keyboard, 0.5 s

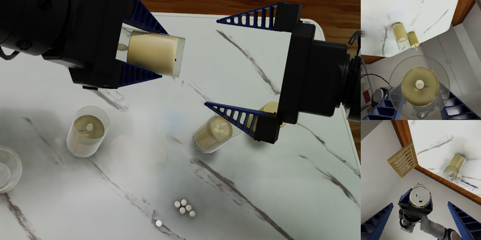R 212 468 265, -79 53 31, 5 55 -83, 103. L 138 495 279, 86 49 11, 7 -34 94, 51. Camera 716, 30 89 35, 95 -32 0

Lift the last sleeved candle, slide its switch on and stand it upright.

R> a3 r1 w1 k1 e1 j1 L> a2 r1 k1 l1 x42
